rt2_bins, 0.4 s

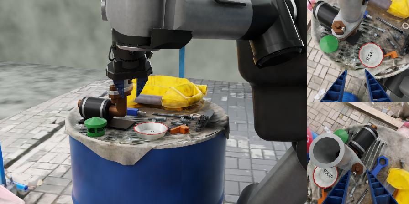R 472 -51 162, 31 34 -89, 72 -70 -2, 35. L 378 118 151, 26 -41 -87, -79 -61 5, 38. Camera -121 973 430, 42 -86 -29, -90 -44 0

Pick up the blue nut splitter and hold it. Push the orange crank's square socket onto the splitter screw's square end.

0 146 99 103 118 161 71 178 85 75 90 171 178 163 159
